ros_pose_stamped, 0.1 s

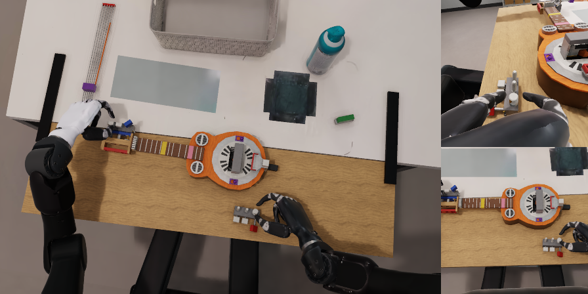R 351 -122 51, -4 87 -49, 100 -1 -10, 22, tips -16 95 167, -16 142 177, -33 104 137, -39 104 115, -53 104 115. L 515 272 97, 4 -72 -70, 100 4 2, 19, tips 42 111 147, 41 159 145, 50 116 106, 63 116 91, 86 113 82. Camera 297 -33 1038, 20 3 -98, 14 -99 0
right_pose: {position: {x: 0.3510, y: -0.1224, z: 0.0511}, orientation: {x: -0.632, y: -0.589, z: -0.327, w: 0.383}}
right_gripper: {position: 0.0222}
right_thumb: {thumb_x: -0.0163, thumb_y: 0.0945, thumb_z: 0.1674}
right_index: {index_x: -0.0156, index_y: 0.1422, index_z: 0.1771}
right_middle: {middle_x: -0.0334, middle_y: 0.1042, middle_z: 0.1366}
right_ring: {ring_x: -0.0389, ring_y: 0.1044, ring_z: 0.1154}
right_little: {little_x: -0.0534, little_y: 0.1041, little_z: 0.1148}
left_pose: {position: {x: 0.5149, y: 0.2718, z: 0.0972}, orientation: {x: 0.640, y: 0.663, z: -0.263, w: 0.287}}
left_gripper: {position: 0.0189}
left_thumb: {thumb_x: 0.0416, thumb_y: 0.1106, thumb_z: 0.1466}
left_index: {index_x: 0.0409, index_y: 0.1585, index_z: 0.1448}
left_middle: {middle_x: 0.0500, middle_y: 0.1165, middle_z: 0.1064}
left_ring: {ring_x: 0.0626, ring_y: 0.1158, ring_z: 0.0911}
left_little: {little_x: 0.0856, little_y: 0.1133, little_z: 0.0821}

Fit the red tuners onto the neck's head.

right_pose: {position: {x: 0.3487, y: -0.1181, z: 0.0468}, orientation: {x: -0.641, y: -0.580, z: -0.328, w: 0.381}}
right_gripper: {position: 0.0240}
left_pose: {position: {x: 0.5150, y: 0.2718, z: 0.0972}, orientation: {x: 0.640, y: 0.663, z: -0.263, w: 0.287}}
left_gripper: {position: 0.0232}
left_thumb: {thumb_x: 0.0416, thumb_y: 0.1110, thumb_z: 0.1465}
left_index: {index_x: 0.0409, index_y: 0.1581, index_z: 0.1447}
left_little: {little_x: 0.0855, little_y: 0.1133, little_z: 0.0820}
